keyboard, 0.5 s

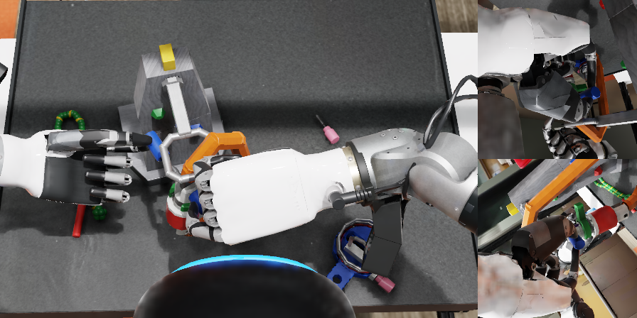R -20 661 255, -63 71 33, -70 -33 -64, 14, tips 5 87 180, -5 118 178, -14 82 116, -32 84 115, -51 89 116. L -75 656 323, 95 -30 11, -27 -93 -25, 14, tips -3 -84 181, -12 -116 177, -21 -81 116, -38 -83 114, -56 -87 113. Camera 861, 3 91 42, 100 -3 0

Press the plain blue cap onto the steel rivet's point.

R> x14 L> d2 f3 s2 k1 e1 l1 x14
